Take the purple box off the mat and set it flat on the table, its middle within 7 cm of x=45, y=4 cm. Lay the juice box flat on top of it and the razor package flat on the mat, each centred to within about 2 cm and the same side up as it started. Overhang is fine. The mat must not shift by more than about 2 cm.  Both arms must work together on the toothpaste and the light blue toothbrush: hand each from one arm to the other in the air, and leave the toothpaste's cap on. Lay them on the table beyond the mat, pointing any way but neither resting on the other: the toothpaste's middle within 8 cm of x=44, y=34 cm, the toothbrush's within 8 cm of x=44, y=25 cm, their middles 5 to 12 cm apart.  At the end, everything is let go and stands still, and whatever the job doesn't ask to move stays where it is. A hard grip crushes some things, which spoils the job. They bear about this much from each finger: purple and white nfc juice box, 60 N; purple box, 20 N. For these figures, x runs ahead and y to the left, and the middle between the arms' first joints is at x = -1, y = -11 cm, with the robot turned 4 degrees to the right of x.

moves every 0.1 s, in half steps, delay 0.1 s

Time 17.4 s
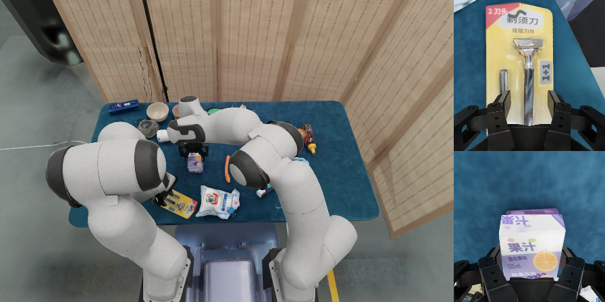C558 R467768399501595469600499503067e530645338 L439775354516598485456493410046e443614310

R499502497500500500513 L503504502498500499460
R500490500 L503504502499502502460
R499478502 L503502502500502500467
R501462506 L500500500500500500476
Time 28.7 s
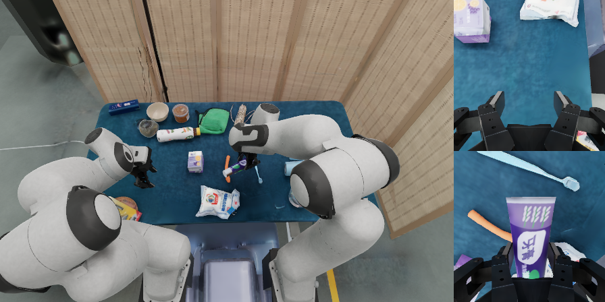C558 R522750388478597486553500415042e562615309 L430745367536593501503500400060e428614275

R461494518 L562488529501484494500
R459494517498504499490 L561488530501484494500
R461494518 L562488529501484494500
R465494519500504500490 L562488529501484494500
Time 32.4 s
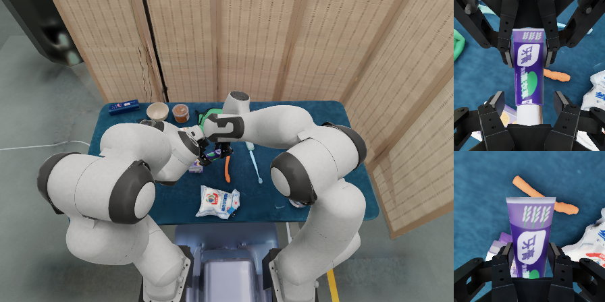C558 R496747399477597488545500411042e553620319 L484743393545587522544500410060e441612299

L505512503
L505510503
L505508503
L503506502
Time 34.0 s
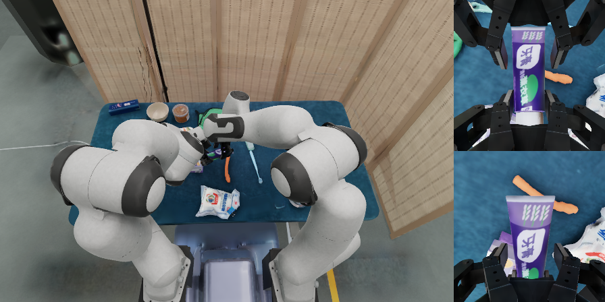C558 R496746399477597488545500411057e553620318 L485746394545587522544500410036e445612303

R510472504
R515456507 L477500491
R516452508 L456500480
R521472508500490500500 L435498476
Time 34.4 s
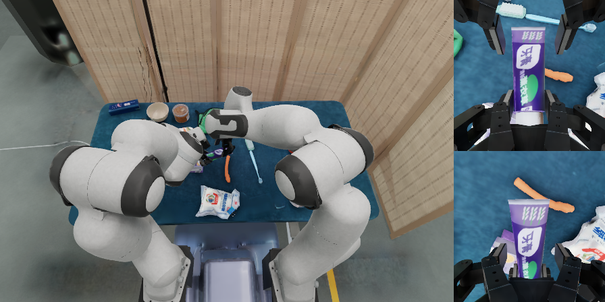C558 R498740400477597488545500411058e555618315 L483747393544587522545500410036e444612302

R525488508500482500500 L433498480499498497490
R526508511500478500473 L434502492499494497490
R527514514501474498473 L436504498500492500490
R526522511501474498476 L435502502500492500490
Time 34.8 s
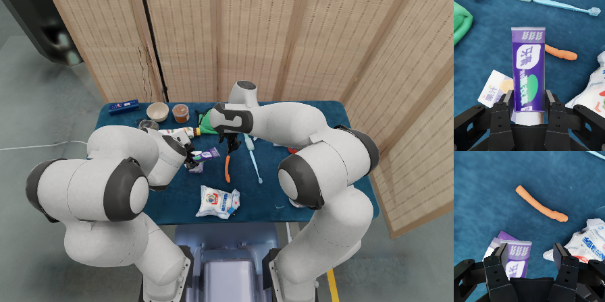C558 R503738402479597486557500418050e556618315 L468747390544587524548500412036e437612298

R528522512503474499486 L435502502500492500490
R529522513502472501500 L432502503499492497490
R529524513503474499500 L435502502499492497490
R528524512501474498500 L434502504500494500490
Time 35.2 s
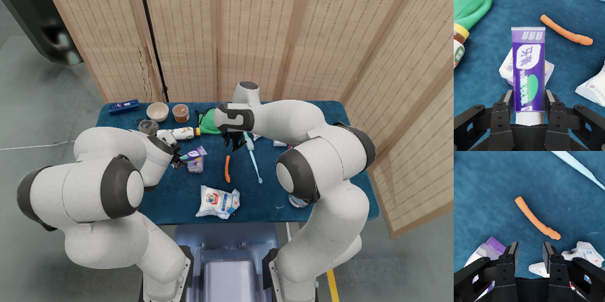C558 R509743404483597483573501431031e556620319 L454748391542587527554500416036e435612297

R528524512501472498500 L434504504500494500490
R528522512500474500500 L434506504498492499490
R529524513502474501500 L431506505500492500490
R528524512503472499500 L433504506500492500490
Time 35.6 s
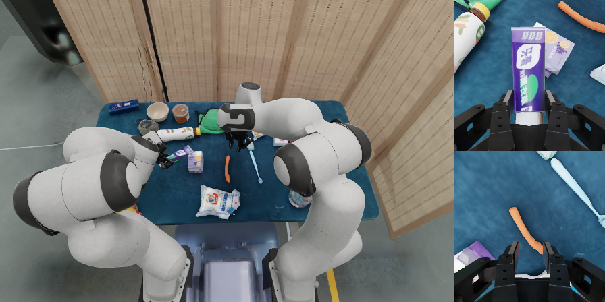C558 R515748406487597481585501448031e556622323 L439749391540587530559500419036e434612297

R528524512503474499500 L434504504499492497490
R526524511501474498500 L434504504499492497490
R529524513503474499500 L432506503500492500490
R528522515503474499500 L437512503500492500490
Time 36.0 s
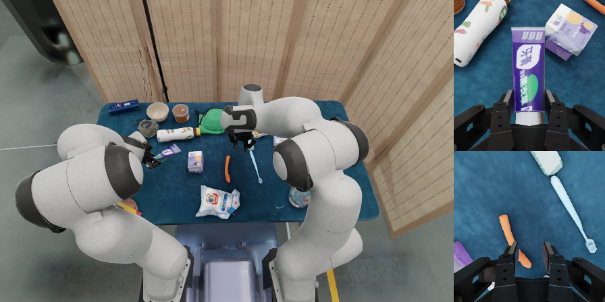C558 R521753408492598480594501466031e556623326 L425750392538587532565500424036e434613301

R527524514502474501500 L437516503501492498490
R528524512500472500500 L436522505
R528524512503474499500 L439524505501496498490
R525522513503476499500 L443530505498496499490
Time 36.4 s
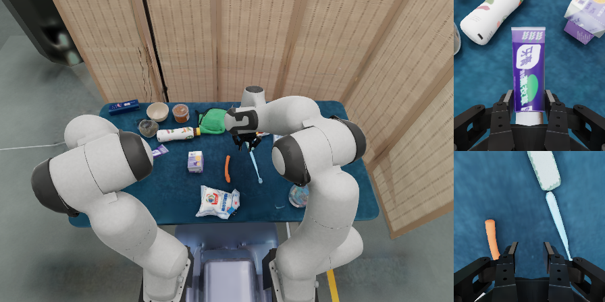C558 R527758410497598480599501487031e557626330 L411754392536587534568500427036e438614311

R524522510503476499500 L447534503500496500490
R522522511500478500500 L451532503501496498490e502526562
R520518510502480501500 L457528502e493524550
R511510509502488501500 L476514501
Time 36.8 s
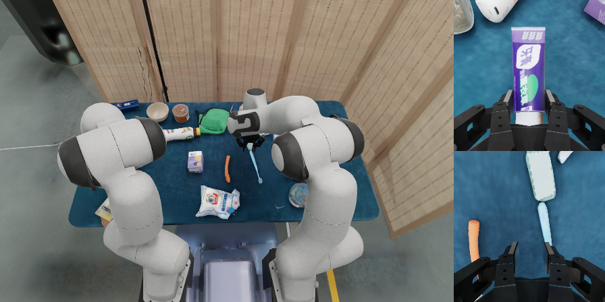C558 R532762412501598481600500504031e557627332 L400761392535587535571500429036e442619325

R510508506503490499500 L482514503501498498490
R510510504500488500500 L483516504
R510512504500490500500 L480516502
R510510506502492501500 L485512502501498498490
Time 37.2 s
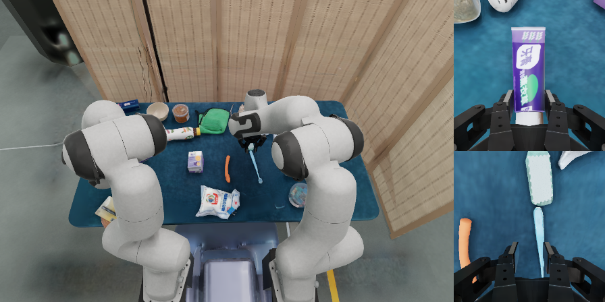C558 R535764412502598482599500513031e557628334 L395764393535587536571500430036e441622330

R507508507502492501500 L489508503
R507508504500494500500 L488510500
R505506503500496500500 L490508501
R504506505502494501500 L492508502
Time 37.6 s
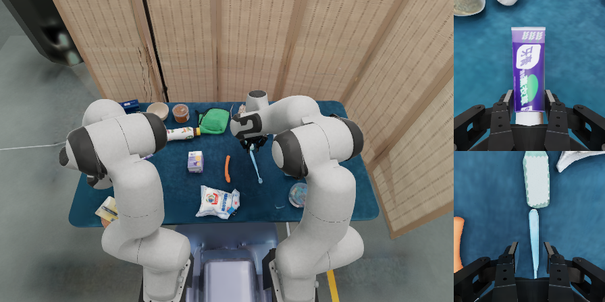C558 R536765413503598482598500518031e558629335 L392766393534587536572500431036e440624333

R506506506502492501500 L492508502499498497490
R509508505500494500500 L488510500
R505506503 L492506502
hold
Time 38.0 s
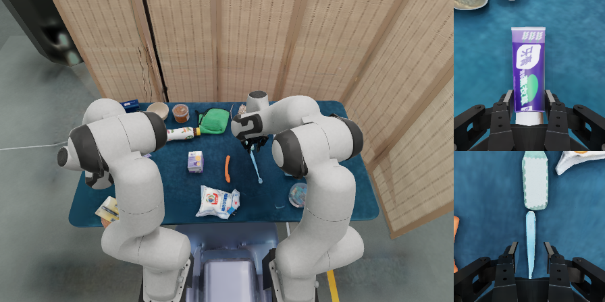C558 R538766414504598483598500522031e558629335 L390767393534587536573500431036e440626336

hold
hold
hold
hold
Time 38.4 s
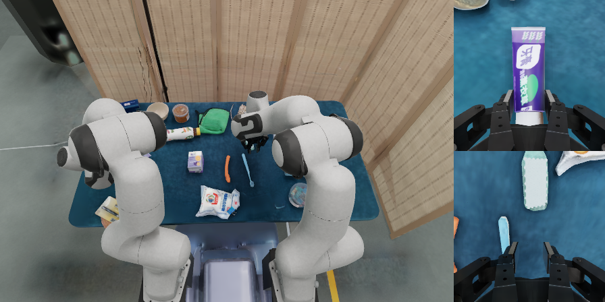C558 R538766414504598483598500522031e558629335 L390767393535587536573499431036e439626336

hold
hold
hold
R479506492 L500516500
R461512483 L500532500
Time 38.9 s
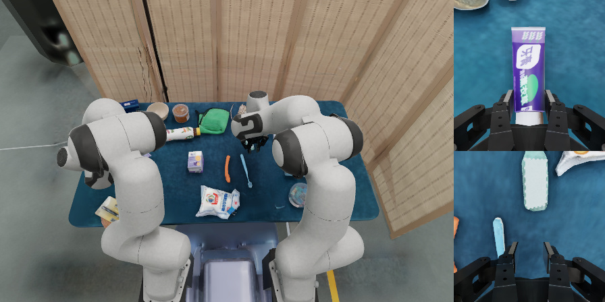C558 R537767414504598483597500522031e558629336 L390768393535586536573499431036e439627337

R445516475 L500540500
R446518476503504499500 L499536502
R466524484 L499518502
R481532488 L498512499
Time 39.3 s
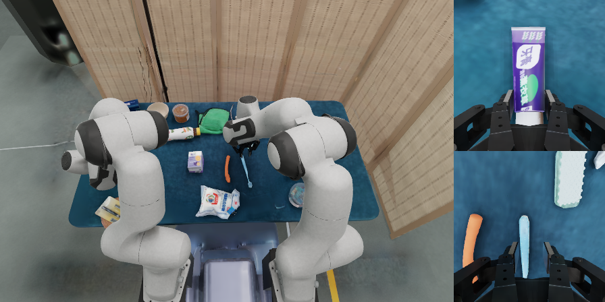C558 R527770409504598483598500521031e555630336 L390775393535587536573499431036e439631342

R497534493 L500504500502500501524
R500530496 L499504502502500501524
R500518496 L500502500499500502524
R499512497 L498502499499500502517
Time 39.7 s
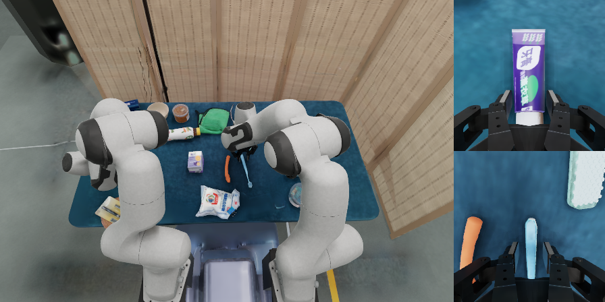C558 R526776408504598483598500521031e553633338 L390776393535586537573500431047e439632343

R498504499500500500469 L498494496499500502508
R500502500500500500469 L498486496
R500502500500500500473 L497476493
R500502500500502500482 L496470491
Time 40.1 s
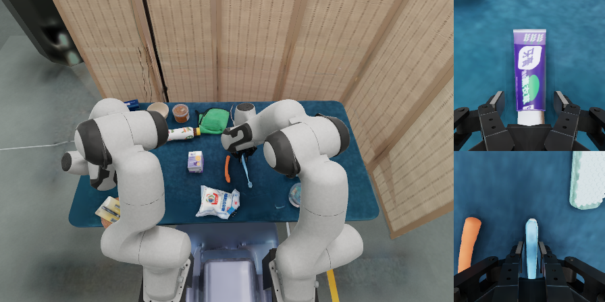C558 R526777407504598483598500521015e553633339 L389774393534586537573500431060e439630342

R500502500500500500487 L496466488
R500502500500500500487 L495462490
R500480500500500500487 L495460490
R500460500 L496462488
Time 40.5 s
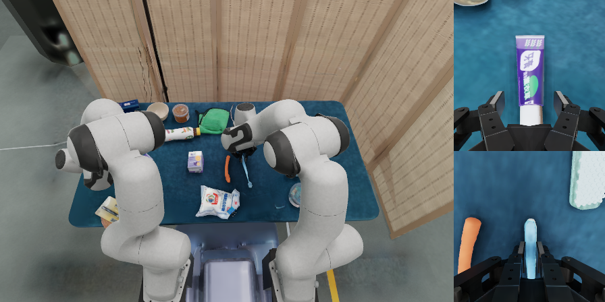C558 R526777407504598483598500521013e553633338 L388767392534586537573500431060e438626336

R501442498 L497470489
R500446496 L500480493
R500460496 L500488496
R499470497 L500490496
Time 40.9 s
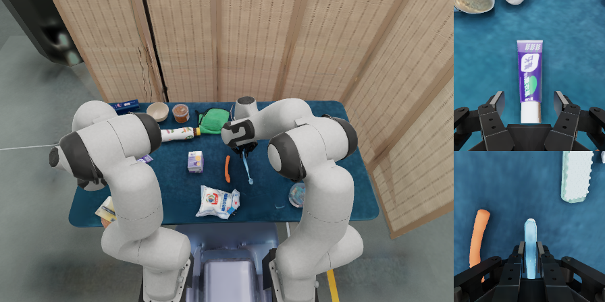C558 R526767408504598483598500521013e555629334 L387761390534586537573500431060e438622330

R499480497 L500492496
R499482497 L501494494
R499484497 L500496496
R501480498 L500494496
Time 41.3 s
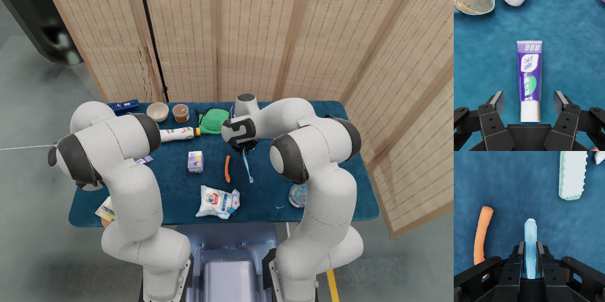C558 R526763408504598483598500521013e556627332 L387760390534586537573500431060e438621328

R499480497 L499492497
R499482497 L500494496
R499482497 L502494497
R499486497 L502496497
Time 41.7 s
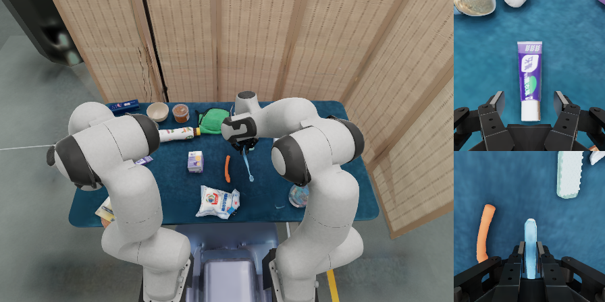C558 R526760408504598483598500521013e556626330 L386759390534586537573500431060e438621327

R499492497
R499498497
hold
hold
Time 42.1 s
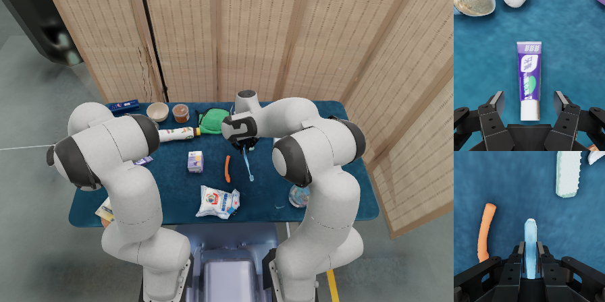C558 R526759408504598483598500521013e556625329 L386759390534587537573500431060e438620327

hold
hold
hold
R495498497500508500490 L522494499500502500474
R490494496500514500490 L543488498500504500474
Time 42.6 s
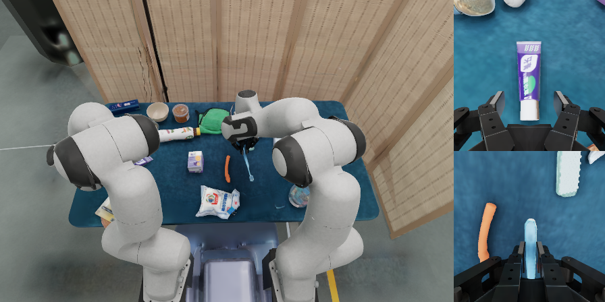C558 R526759407504598483598500519013e556625329 L387758389534587536573500431058e438620325

R484492495500518500490 L561484500500506500477
R480492495500522500490 L560484497500508500487
R478492494500524500490 L560482497500508500500
R478492494500524500490 L562482498500506500500
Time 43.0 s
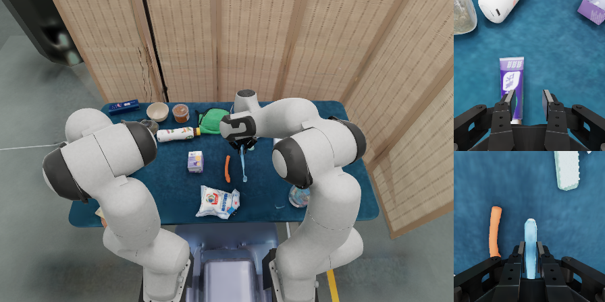C558 R522757406501598483600500504013e556624328 L399755389536586535569500427033e437616316

R480492495500524500490 L563482497500506500500
R480492495500526500490 L563484497499506502500
R480492495500524500490 L562482498499506502500
R480492495501524498490 L564482499500508500500
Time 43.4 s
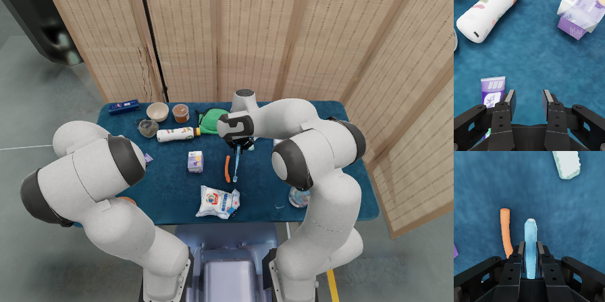C558 R517755405497598482599500483013e555624326 L415751389538587532565500424033e433613302

R480492495501524498490 L562482498500508500500
R480494495500524500490 L559484499500506500500
R480492495500526500490 L561482500499506502500
R482492496500524500490 L562484498499506502500
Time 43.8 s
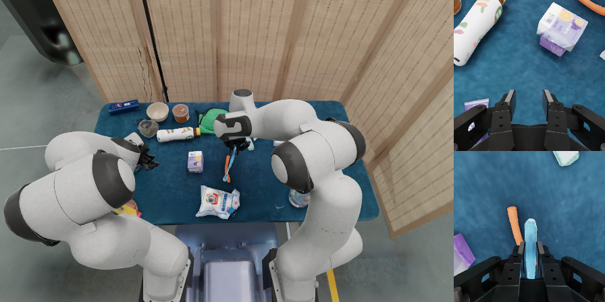C558 R513754404494598483594500467013e555623325 L427748389540586530560500420033e431612294

R480492495500524500490 L562482498499506502500
R480494495500526500490 L562482498500506500500
R482494496503524499490 L559482499500506500500
R480492495503524499490 L561482500500506500500
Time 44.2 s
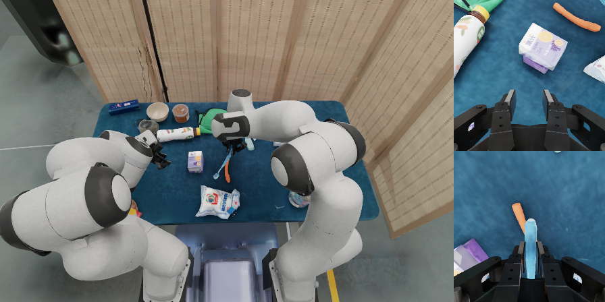C558 R509752403491598484586500449013e554622324 L441744389542586528556500417033e430612288

R480492495500524500490 L562484498500506500500
R482492496500524500490 L564484499500506500500
R480494497500526500490 L561484500499506502500
R480492495501524498490 L558484501499506502500
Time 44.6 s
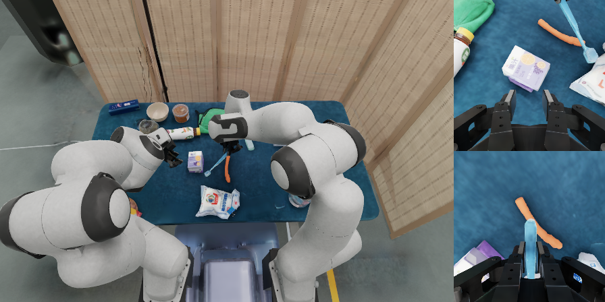C558 R505750402488598486575500434013e554621322 L454740388543586526552499414033e431612285

R480492495501524498490 L554486500500506500500
R482492496500524500490 L545488499500506500500
R489496498502514501490 L524492499e514498497
R491498499502512501490 L521494501
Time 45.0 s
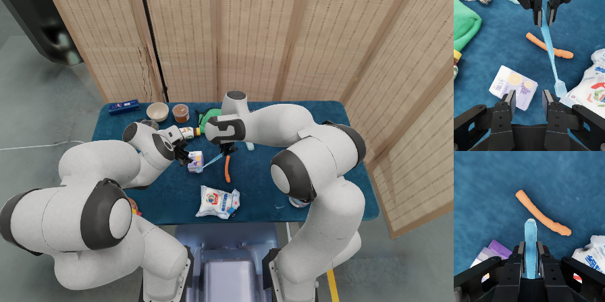C558 R501749401487598488563499422013e553621320 L465737388544587523548499412033e432612284

R488496497501516498490 L522494502500502500500
R489496495500512500490 L523494500
R489496498500510500490 L518494502
R496498500500512500490 L513496501
